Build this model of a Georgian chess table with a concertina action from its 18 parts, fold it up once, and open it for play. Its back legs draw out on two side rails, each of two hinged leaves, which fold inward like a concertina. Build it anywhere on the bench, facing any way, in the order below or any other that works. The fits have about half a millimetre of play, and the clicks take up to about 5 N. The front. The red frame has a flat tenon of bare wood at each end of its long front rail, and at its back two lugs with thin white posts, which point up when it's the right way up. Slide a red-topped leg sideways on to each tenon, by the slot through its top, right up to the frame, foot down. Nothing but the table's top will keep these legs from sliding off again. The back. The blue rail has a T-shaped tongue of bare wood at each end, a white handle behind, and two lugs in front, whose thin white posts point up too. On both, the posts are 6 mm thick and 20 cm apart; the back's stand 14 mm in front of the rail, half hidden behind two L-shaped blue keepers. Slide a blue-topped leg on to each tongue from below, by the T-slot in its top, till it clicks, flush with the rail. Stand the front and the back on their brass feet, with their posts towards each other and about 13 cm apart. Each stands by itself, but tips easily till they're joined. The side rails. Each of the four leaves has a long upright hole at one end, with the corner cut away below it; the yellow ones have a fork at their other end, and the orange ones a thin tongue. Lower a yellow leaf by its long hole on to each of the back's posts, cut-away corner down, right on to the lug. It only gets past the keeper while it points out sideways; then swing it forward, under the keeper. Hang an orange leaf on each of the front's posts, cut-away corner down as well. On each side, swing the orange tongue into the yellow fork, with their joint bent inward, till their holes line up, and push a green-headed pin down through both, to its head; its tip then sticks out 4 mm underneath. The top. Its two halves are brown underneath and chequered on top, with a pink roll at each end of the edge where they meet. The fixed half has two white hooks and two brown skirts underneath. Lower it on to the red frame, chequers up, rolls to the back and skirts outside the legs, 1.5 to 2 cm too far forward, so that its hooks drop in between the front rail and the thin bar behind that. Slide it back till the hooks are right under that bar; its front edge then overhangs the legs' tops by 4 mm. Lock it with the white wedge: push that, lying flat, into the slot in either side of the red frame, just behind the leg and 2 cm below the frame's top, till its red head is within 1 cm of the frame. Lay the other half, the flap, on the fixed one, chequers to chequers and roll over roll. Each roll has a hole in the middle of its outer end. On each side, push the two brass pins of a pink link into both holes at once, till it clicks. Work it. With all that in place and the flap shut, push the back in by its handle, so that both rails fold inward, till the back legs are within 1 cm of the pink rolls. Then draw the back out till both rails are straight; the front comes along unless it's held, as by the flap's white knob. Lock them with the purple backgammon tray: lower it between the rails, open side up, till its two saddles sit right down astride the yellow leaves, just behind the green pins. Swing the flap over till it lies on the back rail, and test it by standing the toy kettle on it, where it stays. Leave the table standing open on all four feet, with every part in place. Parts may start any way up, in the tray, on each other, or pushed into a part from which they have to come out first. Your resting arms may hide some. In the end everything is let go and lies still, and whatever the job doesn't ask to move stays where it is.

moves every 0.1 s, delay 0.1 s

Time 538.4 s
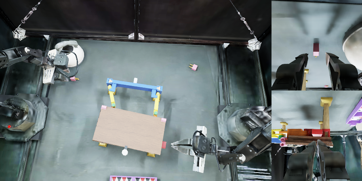C569 R537697274415549517480500402000 L428723353550587498503500600035

L507511499
L505508498
L505506498
L505506498
L504505498
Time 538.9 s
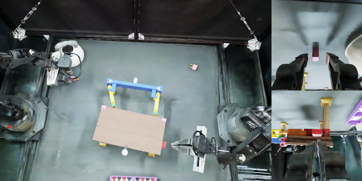C569 R537697274415549517480500402000 L430727353550587498503501600035

L504505499
L505506498
L504505498
L503503497
L502501498
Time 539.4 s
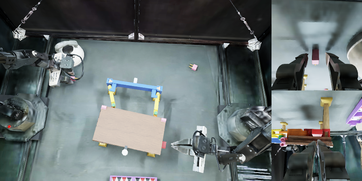C569 R537697274415549517480500402000 L432729353550587498502500600035

L501501498
L501500498
L501500498500502500464
L501500498500502500464
L501500499500501500477
